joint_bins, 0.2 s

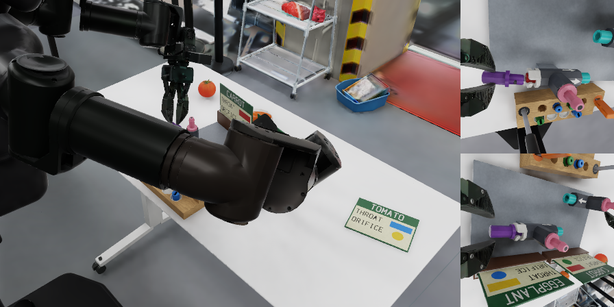R joints 100 -113 -71 -90 -34 -7 30, 488 -237 96, 30 61 -73, 95 -12 29, 36. L joints -74 24 -87 -57 17 26 -86, 468 121 85, -42 -31 -86, -91 11 40, 20. Camera -183 -805 890, 53 56 -64, 73 -69 1

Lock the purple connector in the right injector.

126 131 128 125 128 128 130 96 123 128 118 128 138 127 132 0
